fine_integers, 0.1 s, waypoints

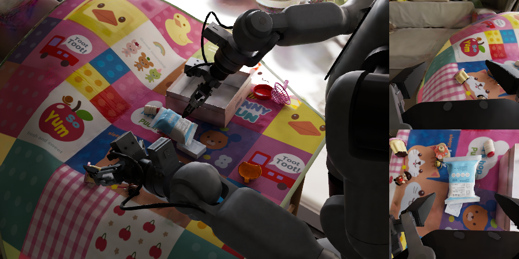R 499 -85 121, 47 21 -86, 21 -97 -12, 98. L 537 222 181, 95 -12 -28, -12 -99 1, 98. Camera -70 773 959, 41 -63 -66, -84 -54 0
49942,-8543,12106,-28620,-2522,-7463,9840,53699,22179,18051,24477,-1321,18298,9840

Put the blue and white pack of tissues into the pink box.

50769,-7989,10095,-28648,-2470,-7322,9840,53699,22179,18051,24477,-1321,18298,9840
